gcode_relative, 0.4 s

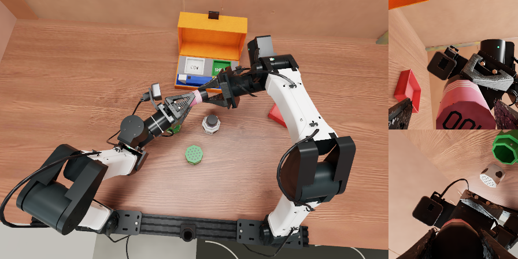R 368 -18 203, -9 89 -45, -66 -39 -64, 36. L 349 20 194, 65 -75 7, -16 -4 99, 66. Camera 56 -8 814, 32 2 -95, 7 -100 1

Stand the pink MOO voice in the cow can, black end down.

T1 G91 G1 X0.0 Y0.0 Z0.0 A0.0 B-0.2 C0.1 S29.1
T2 G91 G1 X0.2 Y-0.2 Z0.9 A0.0 B0.0 C0.0 S65.7
